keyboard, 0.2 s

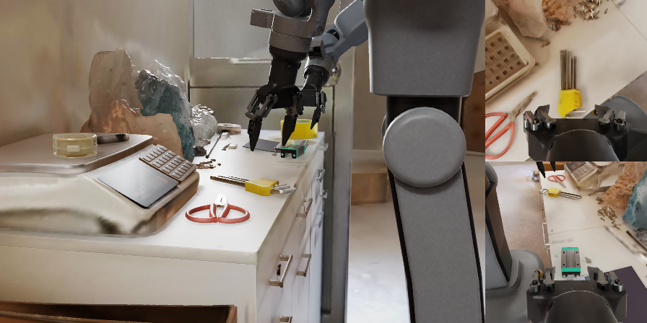R 152 204 1580, -28 67 -69, -92 0 38, 58. L 49 185 1134, -17 97 19, 73 -1 68, 82. Camera 276, 0 19 98, 100 0 0

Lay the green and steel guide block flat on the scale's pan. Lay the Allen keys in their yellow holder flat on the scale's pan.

R> f1 s1 L> x1
